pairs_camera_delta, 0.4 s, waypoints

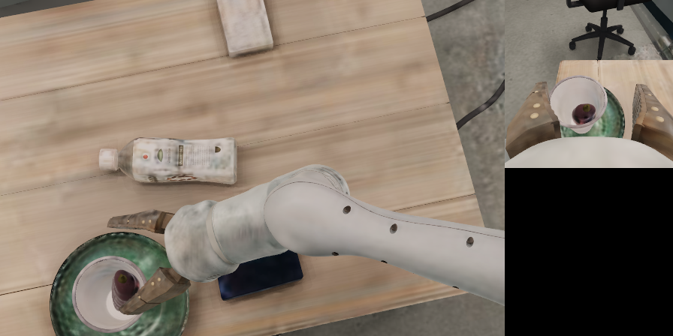R -166 130 1048, -86 30 40, -21 -94 26, 103. Camera 1242, 0 -25 -97

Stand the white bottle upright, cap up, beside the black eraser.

position x=+13 y=-75 z=+46 rotation rx=+2.9 ry=+26.3 rz=-2.3 grip=+1
